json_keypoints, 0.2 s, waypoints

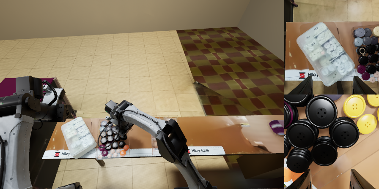R 305 80 73, 6 5 -100, 83 -55 2, 43. L 279 327 305, 46 1 -89, 0 -100 -1, 43. Camera -53 -2 815, 65 -3 -76, -3 -100 1
{"right": {"points": [298.8, 74.4, 192.2, 279.2, 97.7, 72.0, 331.5, 63.0, 73.1]}, "left": {"points": [223.0, 325.1, 411.0, 278.6, 295.1, 304.2, 278.6, 358.1, 305.1]}}

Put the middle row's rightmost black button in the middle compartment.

{"right": {"points": [295.1, 77.1, 195.0, 274.0, 101.7, 75.3, 326.9, 68.6, 75.4]}, "left": {"points": [223.0, 325.2, 411.2, 278.7, 295.5, 304.4, 278.7, 357.8, 305.3]}}
